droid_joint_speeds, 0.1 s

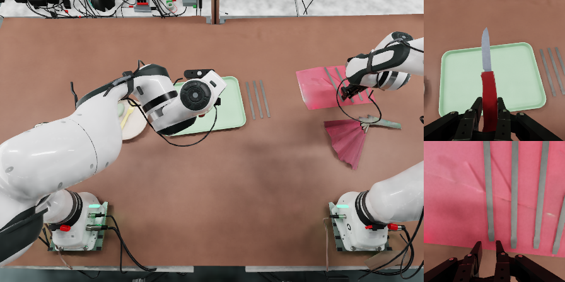R joints 4 17 -10 -139 9 155 -29, 488 -579 48, 0 0 -100, 28 -96 0, 25. L joints -136 23 77 -130 2 148 -64, 362 56 219, 46 0 -89, 1 -100 0, 27. Camera -97 12 1028, 36 1 -93, 0 -100 -1

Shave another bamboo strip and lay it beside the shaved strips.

[-0.01, 0.10, 0.02, 0.06, 0.03, 0.04, 0.00, 0.73, 0.00, 0.00, 0.00, 0.00, 0.00, 0.00, 0.00, 1.00]
